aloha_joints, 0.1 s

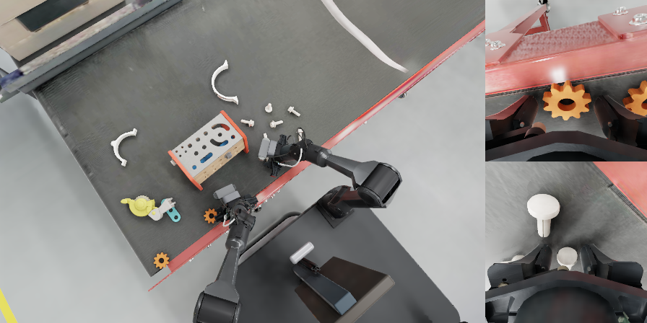R joints 9 87 -39 23 28 -46, 292 -202 18, 33 23 -92, -58 82 0, 34. L joints -51 100 -57 21 39 -56, 239 21 16, 31 -7 -95, 24 97 0, 63. Camera 165 47 1021, 18 -15 -97, -64 -77 1
[-0.888, 1.740, -0.989, 0.362, 0.681, -0.979, 0.73, 0.165, 1.523, -0.679, 0.393, 0.483, -0.800, 0.39]

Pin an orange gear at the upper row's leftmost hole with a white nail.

[-0.889, 1.737, -0.986, 0.367, 0.675, -0.982, 0.25, 0.155, 1.483, -0.688, 0.361, 0.525, -0.774, 0.00]
